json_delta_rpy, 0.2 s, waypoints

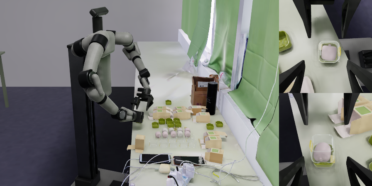R 284 -17 53, 5 90 -42, 100 -6 0, 64. L 289 53 80, -2 -70 -72, -100 5 -2, 64. Base. Camera 847 -1666 844, -30 89 -34, 95 32 0

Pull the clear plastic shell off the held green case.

{"right": {"position": {"x": -1.0, "y": 4.4, "z": -10.0}, "rotation": {"roll": -0.1, "pitch": 0.0, "yaw": 0.2}, "grip": 0.66}, "left": {"position": {"x": -8.2, "y": -15.4, "z": -11.4}, "rotation": {"roll": -0.4, "pitch": 1.1, "yaw": -0.2}, "grip": 0.72}}
